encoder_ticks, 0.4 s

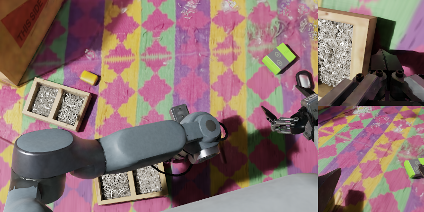R joints -122 50 43 115 32 -1 -7, 302 -333 231, 80 21 -57, 26 -97 1, 101. L joints 19 -89 77 -67 -137 0 -75, 252 -39 10, -1 24 -97, 7 -97 -24, 1. Camera 107 27 1183, 25 -7 -96, -27 -96 0
663,2617,2542,3356,2414,2034,1973,101,2269,1031,2927,1283,490,2045,1193,1

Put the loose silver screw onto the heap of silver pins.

663,2617,2542,3356,2414,2034,1973,101,2245,1051,2914,1211,479,2023,1148,0
